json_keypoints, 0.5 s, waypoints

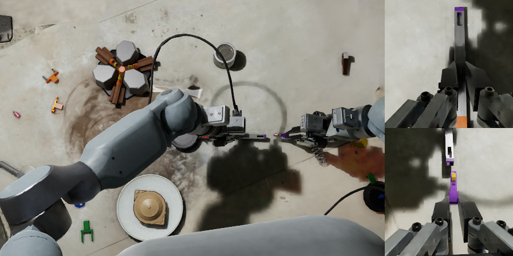R 303 -267 34, 10 58 -81, 98 -18 0, 11. L 323 -141 19, -10 -56 -82, -99 17 0, 11. Camera 117 19 1204, 20 -3 -98, -14 -99 0
{"right": {"points": [290.1, -336.6, 131.6, 287.6, -264.8, 34.4, 317.7, -270.1, 34.4]}, "left": {"points": [334.4, -73.3, 118.0, 307.3, -138.0, 19.4, 337.8, -143.1, 19.2]}}

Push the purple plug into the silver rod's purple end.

{"right": {"points": [289.9, -328.1, 120.7, 292.3, -257.3, 23.3, 312.0, -260.8, 23.4]}, "left": {"points": [334.5, -73.6, 118.2, 312.7, -138.9, 19.4, 332.4, -142.3, 19.3]}}
